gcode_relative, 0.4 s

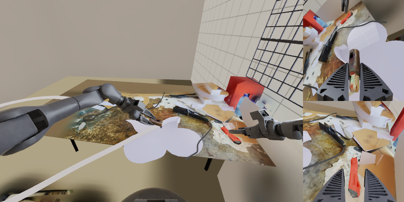R 434 -489 72, 70 13 -70, 23 -97 6, 61. L 480 18 103, 18 -69 -70, -83 28 -49, 33. Base. Camera -119 26 599, 86 0 -50, 0 -100 1

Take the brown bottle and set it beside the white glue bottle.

T1 G91 G1 X-3.3 Y-1.5 Z-3.3 A-0.3 B0.4 C-0.3 S62.2
T2 G91 G1 X0.0 Y0.0 Z0.0 A0.0 B0.0 C0.0 S0.0
